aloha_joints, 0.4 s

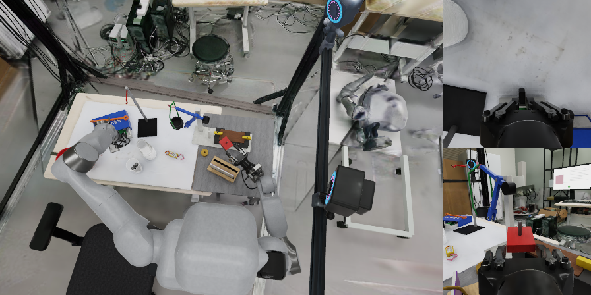R joints -67 67 19 105 17 -12 -30, 510 -42 143, 69 70 -18, 71 -70 -3, 52. L joints -53 -43 147 -68 25 -25 3, 527 593 51, 27 14 -95, -44 90 0, 12. Camera 62 -32 1294, 36 2 -93, 10 -99 1
[-0.926, -0.746, 2.561, -1.186, 0.429, -0.437, 0.051, 0.14, -1.175, 1.162, 0.330, 1.829, 0.292, -0.211, -0.521, 0.59]

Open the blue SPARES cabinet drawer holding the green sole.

[-1.060, -0.650, 2.589, -1.390, 0.498, -0.365, 0.151, 0.00, -1.175, 1.162, 0.330, 1.829, 0.292, -0.211, -0.521, 0.12]
